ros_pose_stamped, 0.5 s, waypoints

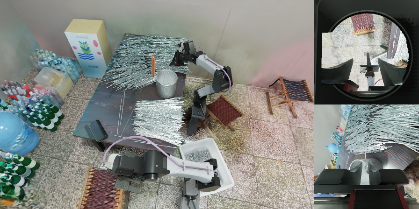R 248 -490 691, 74 -36 -57, -67 -46 -58, 19. L 281 348 805, 49 -2 -87, -1 -100 2, 87. Camera 148 500 1594, 12 -56 -82, -98 -21 0
right_pose: {position: {x: 0.2482, y: -0.4897, z: 0.6909}, orientation: {x: -0.723, y: 0.513, z: -0.457, w: 0.075}}
right_gripper: {position: 0.0188}
left_pose: {position: {x: 0.2808, y: 0.3480, z: 0.8053}, orientation: {x: 0.968, y: -0.002, z: 0.251, w: 0.011}}
left_gripper: {position: 0.0869}

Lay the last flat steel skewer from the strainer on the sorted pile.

right_pose: {position: {x: 0.2490, y: -0.4913, z: 0.6872}, orientation: {x: -0.725, y: 0.515, z: -0.451, w: 0.075}}
right_gripper: {position: 0.0112}
left_pose: {position: {x: 0.2809, y: 0.3479, z: 0.8056}, orientation: {x: 0.968, y: -0.002, z: 0.252, w: 0.011}}
left_gripper: {position: 0.0870}
